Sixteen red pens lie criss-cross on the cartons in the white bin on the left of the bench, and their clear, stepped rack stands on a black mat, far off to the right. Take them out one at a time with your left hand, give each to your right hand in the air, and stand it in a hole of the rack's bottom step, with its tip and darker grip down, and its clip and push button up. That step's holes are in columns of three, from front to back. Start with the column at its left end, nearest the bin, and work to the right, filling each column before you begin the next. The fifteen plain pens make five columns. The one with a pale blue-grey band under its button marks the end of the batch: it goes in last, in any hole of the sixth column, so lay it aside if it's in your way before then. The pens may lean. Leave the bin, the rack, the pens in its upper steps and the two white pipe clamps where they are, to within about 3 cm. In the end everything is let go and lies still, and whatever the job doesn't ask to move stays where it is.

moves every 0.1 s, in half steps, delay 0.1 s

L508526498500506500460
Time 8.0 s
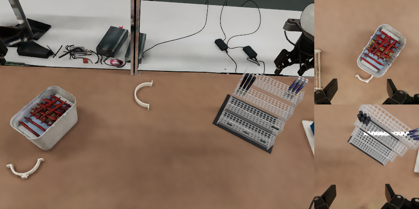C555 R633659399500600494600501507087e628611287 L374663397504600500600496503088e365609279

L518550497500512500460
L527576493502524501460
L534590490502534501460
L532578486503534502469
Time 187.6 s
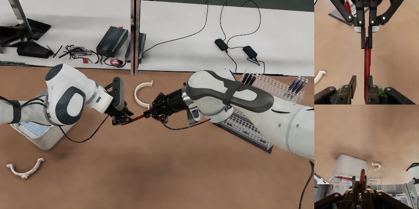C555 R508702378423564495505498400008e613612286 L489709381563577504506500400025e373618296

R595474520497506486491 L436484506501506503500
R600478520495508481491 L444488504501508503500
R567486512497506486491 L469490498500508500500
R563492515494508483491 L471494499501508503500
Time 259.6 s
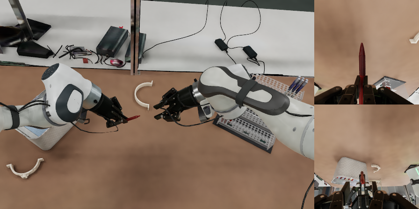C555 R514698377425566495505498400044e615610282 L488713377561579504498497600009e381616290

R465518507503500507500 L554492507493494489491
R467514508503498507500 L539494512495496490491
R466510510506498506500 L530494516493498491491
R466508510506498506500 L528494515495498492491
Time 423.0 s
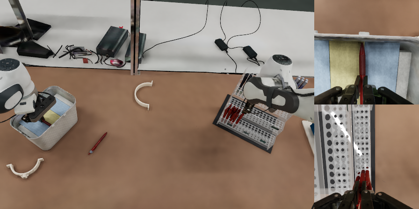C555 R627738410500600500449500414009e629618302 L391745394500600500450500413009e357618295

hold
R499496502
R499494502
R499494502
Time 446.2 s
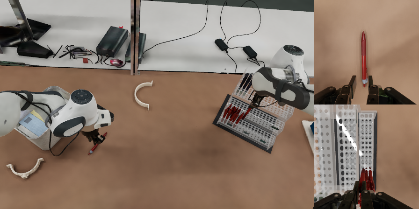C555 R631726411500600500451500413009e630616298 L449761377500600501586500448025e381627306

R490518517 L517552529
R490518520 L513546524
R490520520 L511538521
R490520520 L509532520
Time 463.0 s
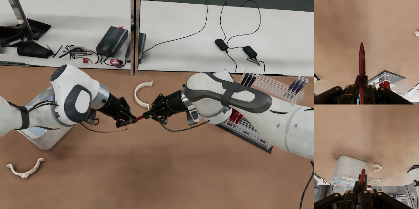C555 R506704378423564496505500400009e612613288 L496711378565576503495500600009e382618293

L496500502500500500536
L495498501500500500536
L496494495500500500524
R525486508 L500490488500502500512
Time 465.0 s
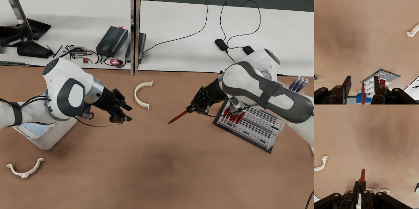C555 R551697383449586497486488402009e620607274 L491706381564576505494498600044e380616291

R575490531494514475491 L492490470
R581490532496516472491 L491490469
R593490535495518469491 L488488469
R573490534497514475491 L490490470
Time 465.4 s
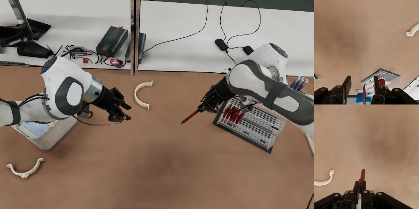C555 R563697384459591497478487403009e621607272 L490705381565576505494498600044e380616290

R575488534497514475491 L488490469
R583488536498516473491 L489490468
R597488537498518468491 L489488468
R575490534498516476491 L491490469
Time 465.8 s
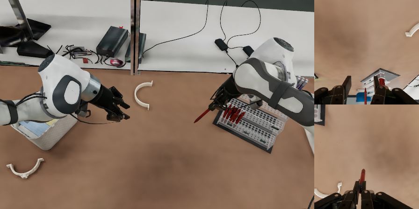C555 R572696386468595498472488405009e622607272 L489703381564576505493498600044e380615289

R577488535499516474491 L488490469
R583488536499518471491 L488488469
R597488537498520468491 L486488468
R574488535501516475491 L490490470
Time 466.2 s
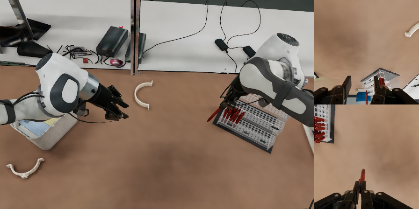C555 R585695387480598498462491408009e623607272 L487701381564576505493499600044e379614288

R578488537501516475491 L488490469
R587488538502516473491 L488490469
R599488541501518471491 L488488469
R578488537501514475491 L491490469
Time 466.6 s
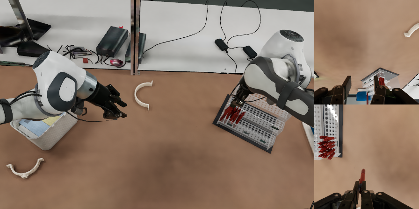C555 R597694389491600499455495411009e623607272 L486700381564576505493499600044e378614286

R580488538502512480491 L490490470
R583488541502508485491 L488490469
R597488544502508485491 L486488468
R579490540502506489491 L490490470
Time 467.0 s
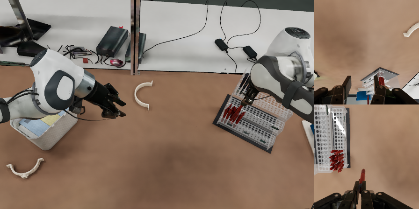C555 R608693391496600499450498413009e624607272 L484698381564576505493499600044e378613285

R583490541501502491491 L490490470
R586492543501498491491 L490490470
R600492546501498491491 L488490469
R581494544501498491491 L491492469
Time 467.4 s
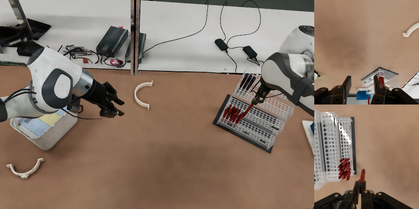C555 R619692392497600500449498414009e626607273 L483696381564576505493499600044e378612284

R584502546500498493491 L491492469
R587512550500496493491 L491490469
R598520554500496493491 L490490470
R581548556500496493491 L488490469
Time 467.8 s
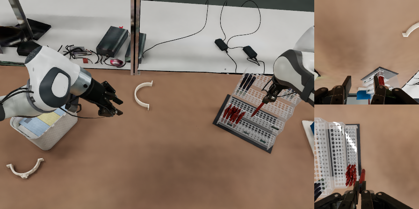C555 R629691393497600500449498414009e627607274 L482695381564576505493499600044e377612283

R558574558501498491491 L487490471
R534594560501498491491 L488490469
R515608556501496491491 L490490470
R507612551501496491491 L490490470
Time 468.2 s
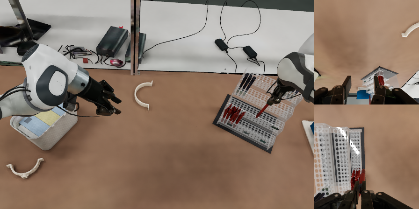C555 R635701396497600499448497414009e629608278 L480693381564576505493499600044e377611281

R501606545502496492491 L490490470
R502576539503496490491 L492494470
R502564536503496490491 L492494470
R503556534503498490491 L494494471
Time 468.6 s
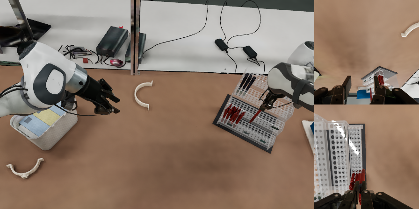C555 R634713398497600498449497414009e629610284 L479692381564576505493499600044e376611280

R500554535503498490491 L494494471
R500554535502498492491 L494496471
R503544534502500492491 L494496471
R504540535502500492491 L494498471
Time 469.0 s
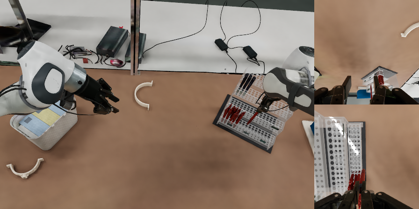C555 R633718399497600498450497414009e629610286 L479691381564576505493499600044e376611280

R504536535503500490491 L496498472
R503536534503500490491 L496496472
R504538533503500490491 L496496472
R502538532502500492491 L496496472
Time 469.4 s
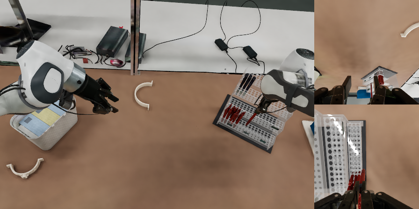C555 R633721399497600498450497414009e629611287 L478691381564577505493499600044e376610279

R504538533502500492491 L496496472
R504534533502500492491 L497498470
R505528534504500493491 L497498470
R504522533505500491491 L499500471
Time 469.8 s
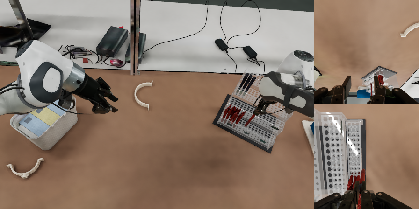C555 R632723399497600498450497414009e629611288 L478690381564577505493499600044e376610279

R505520531505500491491 L499500471
R505518531502500492491 L498500476
R506518529502500492491 L498500485
R502516527501500494491 L498500492
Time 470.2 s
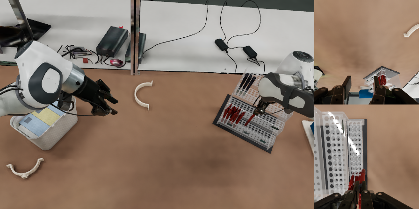C555 R633724400499600499450499414009e629612289 L478690377564577503495500600044e376610277

R502512524
R502504520
R503498514
R503496507
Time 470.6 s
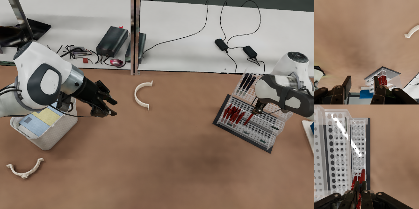C555 R633726403500600500450500413009e629613291 L477690377564577503495500600044e376609276

R503496499
R501496494 L503500502
R502498492 L503500502
R502498492 L503500502
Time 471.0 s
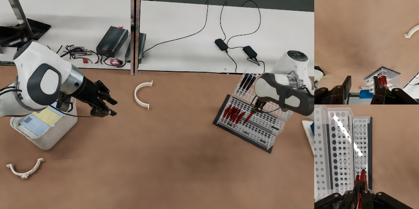C555 R633726404500600500450500413009e630613292 L477690377564577503495500600044e376609276

R502498492 L503500502
R501496494 L503500502
R501496494 L503500502
R502496497 L503500502
R502496497 L503500502
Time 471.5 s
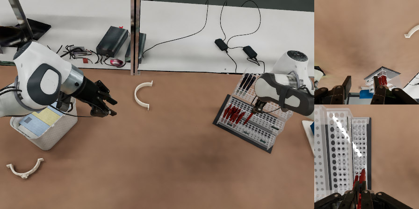C555 R633726403500600499450500414009e629613292 L477690377564577503495500600044e376609276

R502496497 L503500502
R496502500 L503500502
R491506504 L503500502
R487510506 L503500502
R483512509 L503500502
R479516511 L503500502
R478520513 L503500502
R477522514 L503500502
R482522515
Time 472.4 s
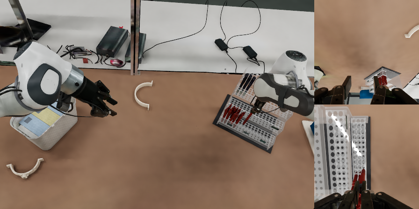C555 R631726403500600499450500414009e629613292 L477690377564577503495500600044e376609277

R486520515
R490516517
R490514517
R492512516
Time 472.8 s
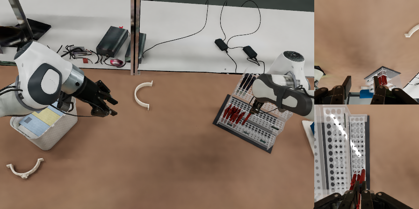C555 R630728404501600499450499414009e629614293 L478690377564577503495500600044e376610277

R493510512
R498506508
hold
hold
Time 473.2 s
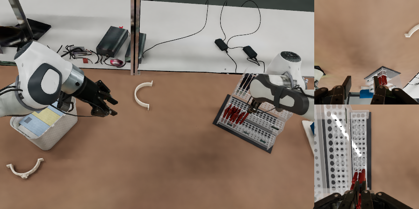C555 R629730406500600499450500414009e629615295 L478690377564577503495500600044e376610277

R501496498
R502496497
R500498496
R500498496
R500498496
R500498496
R500498496
R500498496
R501506498
R501516503503500499491
R501528503
R501536503
R500540500
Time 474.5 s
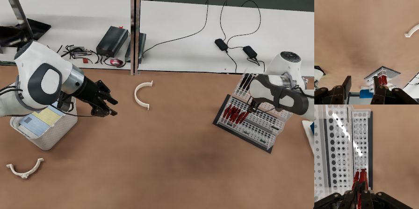C555 R629730407501600501450501414009e629615295 L478690377564577503495500600044e376610277

R500544496
R499550495
R501556491
R500562488
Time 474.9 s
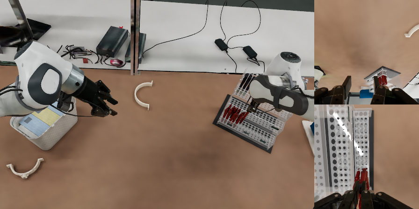C555 R629730407501600502450502414009e629615296 L478690377564577503495500600044e376610277

R500566484496500500491
R501560487
R500536496
R501518498
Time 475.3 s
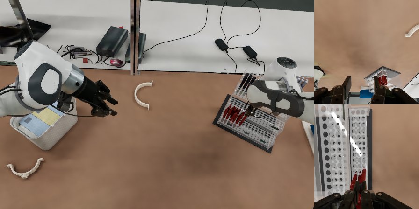C555 R629737406501600500450501413009e629616297 L478690377564577503495500600044e376610277

R501508498
R501506498
R501506498
R501506498
R501506498
R501506498
R501506498
R501506498
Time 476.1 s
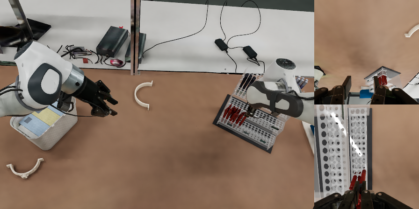C555 R629738405501600500450501414009e629616298 L478690377564577503495500600044e376610277

hold
hold
hold
hold
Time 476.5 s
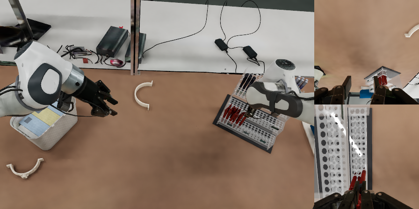C555 R629738405501600500450501414009e629616298 L478690377564577503495500600044e376610277

R500498500500500500535
R500498500500500500535
R500498500500500500535
R498498499500500500523
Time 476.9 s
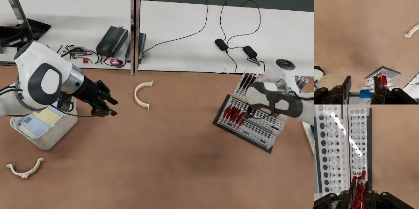C555 R630738405501600500450500414033e629616298 L478690377564577503495500600044e376610277

R497498501500500500511
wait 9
R496468502
R492436502
R473404507
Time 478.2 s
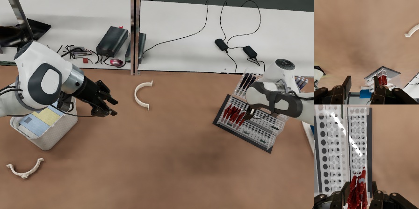C555 R629738406501600500450501414044e629616298 L478690377564577503495500600044e376610277

R454382507
R429384513
R412396515
R411420516
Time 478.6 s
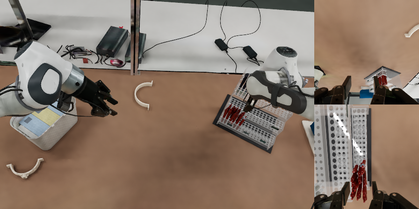C555 R623723408501600501450501414044e627614294 L478690377564577503495500600044e376610277

R417438518
R449462511
R476480509
R494492506
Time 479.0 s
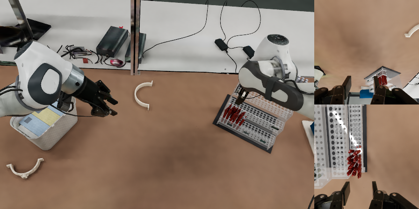C555 R610713410501600501450502414044e625614293 L478690377564577503495500600044e376610277

R502498504
R502500504
R502500504
R501500505
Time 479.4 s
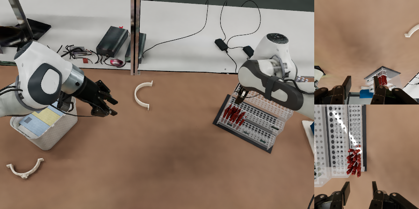C555 R611713410501600501450501414044e625614293 L478690377564577503495500600044e376610277

R501502505
R499502506
R498504503
R496502502
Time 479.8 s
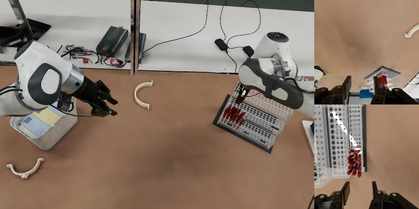C555 R611713410501600500449501414044e625614294 L478690377564577503495500600044e376610277

hold
hold
hold
hold
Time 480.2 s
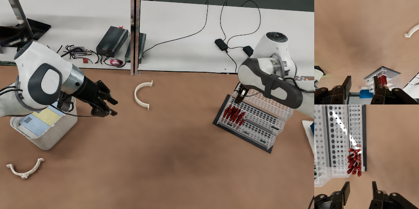C555 R610713411501600500449500414044e625614295 L478690377564577503495500600044e376610277

hold
hold
hold
hold
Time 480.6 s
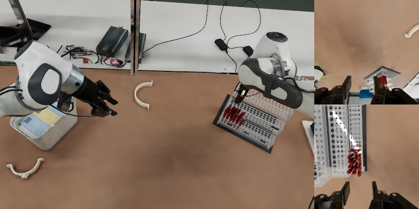C555 R610713411501600500449500414044e625614295 L478690377564577503495500600044e376610277

hold
hold
hold
hold
